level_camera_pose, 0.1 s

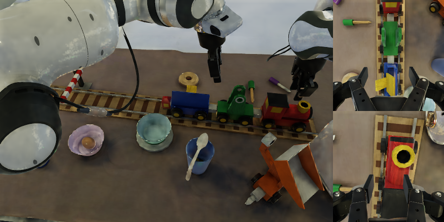R 405 557 525, 5 100 -2, -9 -2 -100, 46. L 149 494 557, 26 97 -5, -18 0 -98, 79. Camera 705, -2 77 63, 100 3 0
R601639381505600498491498400046 L537624389526597495482500402079

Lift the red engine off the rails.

R600640376500600499482499402045 L537623390526597495483500402078
